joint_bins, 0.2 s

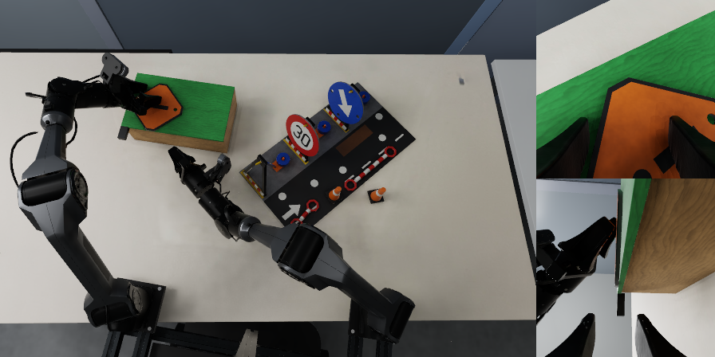R joints 66 141 -85 23 -47 77, 374 225 107, 74 67 0, -1 1 -100, 28. L joints 25 132 -104 -54 63 80, 537 310 121, 46 -61 -65, -67 -72 20, 59. Camera 43 -14 970, 30 0 -95, 4 -100 1

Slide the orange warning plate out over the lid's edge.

128 128 128 128 128 128 71 125 122 135 134 125 122 152
